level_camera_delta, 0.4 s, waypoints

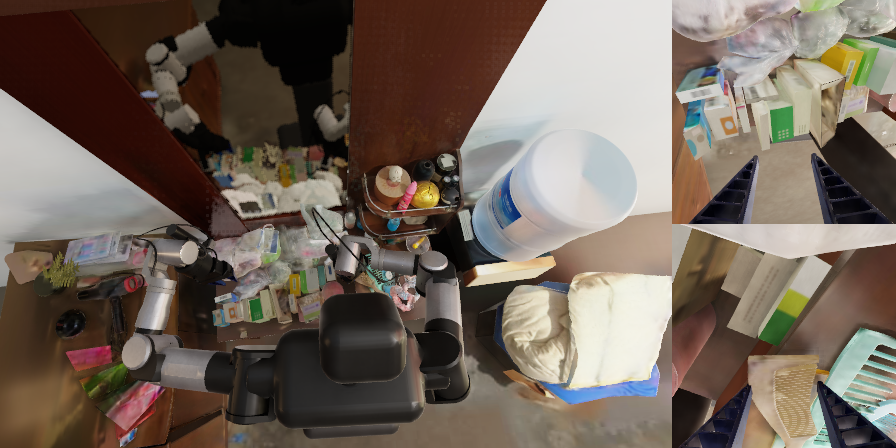R 80 1316 232, 12 99 -1, 72 -8 69, 54. L -376 1160 179, 29 95 -11, 94 -26 22, 46. Camera 1331, -1 95 32, 100 1 0

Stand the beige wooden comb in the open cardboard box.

R494444494500500500486 L500500500500500500499
